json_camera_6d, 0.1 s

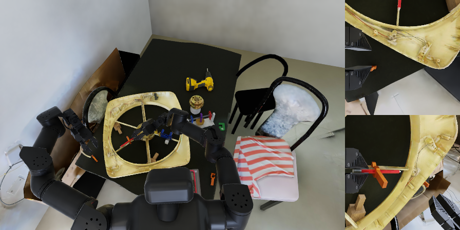R -236 138 1239, -72 49 50, -58 -82 -2, 6. L -462 190 1149, 16 68 72, -72 58 -39, 29. Camera 1185, -2 -57 -82
{"right": {"position": [-0.236, 0.138, 1.239], "rotation": [-0.395, 0.303, -0.867, -0.577, -0.817, -0.023], "gripper": 0.006}, "left": {"position": [-0.462, 0.190, 1.149], "rotation": [0.681, 0.453, -0.575, -0.715, 0.579, -0.391], "gripper": 0.029}}

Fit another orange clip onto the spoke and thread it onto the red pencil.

{"right": {"position": [-0.236, 0.137, 1.239], "rotation": [-0.395, 0.303, -0.867, -0.576, -0.817, -0.023], "gripper": 0.000}, "left": {"position": [-0.474, 0.201, 1.156], "rotation": [0.683, 0.461, -0.567, -0.716, 0.578, -0.392], "gripper": 0.030}}
